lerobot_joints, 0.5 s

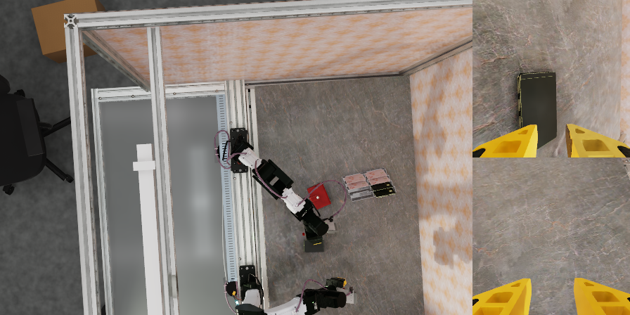R joints 4 79 52 -16 6 5, 388 -292 161, 73 -5 -69, -6 -100 1, 32. L joints -44 113 64 8 14 -60, 309 -99 68, 31 -70 -65, -3 -69 73, 21. Camera -54 286 2000, 2 -1 -100, 100 -7 2
{"right_j1.pos": 4.4, "right_j2.pos": 79.1, "right_j3.pos": 51.6, "right_j4.pos": -16.0, "right_j5.pos": 6.1, "right_j6.pos": 5.4, "right_grip.pos": 35, "left_j1.pos": -44.3, "left_j2.pos": 112.7, "left_j3.pos": 64.4, "left_j4.pos": 7.6, "left_j5.pos": 13.6, "left_j6.pos": -60.3, "left_grip.pos": 22}

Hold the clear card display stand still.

{"right_j1.pos": 21.9, "right_j2.pos": 91.3, "right_j3.pos": 62.9, "right_j4.pos": -15.9, "right_j5.pos": 13.7, "right_j6.pos": 17.3, "right_grip.pos": 34, "left_j1.pos": -30.7, "left_j2.pos": 110.1, "left_j3.pos": 83.9, "left_j4.pos": -18.6, "left_j5.pos": 12.5, "left_j6.pos": -49.4, "left_grip.pos": 23}
